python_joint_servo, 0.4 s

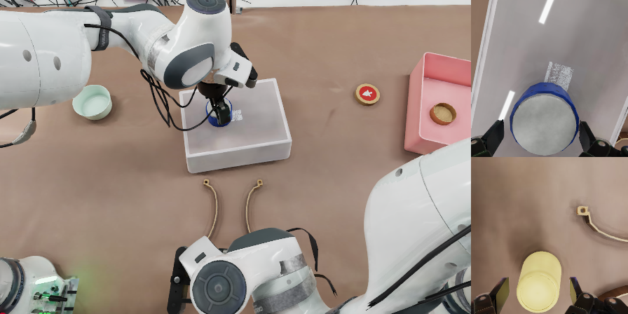R joints 41 21 47 -129 -29 143 24, 8 18 104, 0 4 -100, 100 -6 0, 70. L joints -49 30 1 -98 -1 127 18, 452 47 141, 0 1 -100, -91 -42 0, 84. Camera 19 -15 867, 37 1 -93, 0 -100 0
right.servo_j([0.709, 0.370, 0.819, -2.250, -0.507, 2.496, 0.414])
right.gripper.move(0.070)
left.servo_j([-0.854, 0.517, 0.025, -1.713, -0.023, 2.215, 0.312])
left.gripper.move(0.084)

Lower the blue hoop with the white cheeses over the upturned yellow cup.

right.servo_j([0.546, 0.231, 0.863, -2.329, -0.375, 2.474, 0.317])
right.gripper.move(0.071)
left.servo_j([-0.857, 0.539, 0.022, -1.684, -0.029, 2.220, 0.307])
